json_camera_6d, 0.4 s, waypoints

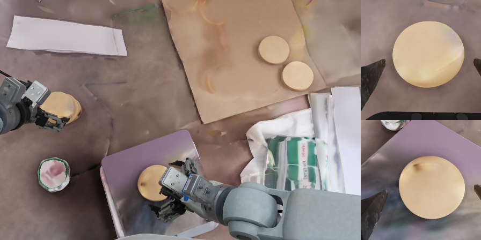R -48 147 1052, -58 -5 81, 45 -85 26, 101. L -328 -30 1196, 27 -10 96, 82 54 -17, 101. Camera 1192, 0 -30 -96
{"right": {"position": [-0.048, 0.147, 1.052], "rotation": [-0.681, -0.519, -0.517, 0.450, -0.853, 0.264], "gripper": 0.101}, "left": {"position": [-0.328, -0.030, 1.196], "rotation": [0.501, -0.834, -0.232, 0.822, 0.542, -0.172], "gripper": 0.101}}

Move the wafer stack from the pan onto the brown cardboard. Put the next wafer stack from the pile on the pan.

{"right": {"position": [-0.055, 0.147, 1.066], "rotation": [-0.682, -0.522, -0.512, 0.453, -0.851, 0.264], "gripper": 0.101}, "left": {"position": [-0.325, -0.033, 1.211], "rotation": [0.502, -0.833, -0.233, 0.822, 0.543, -0.170], "gripper": 0.101}}
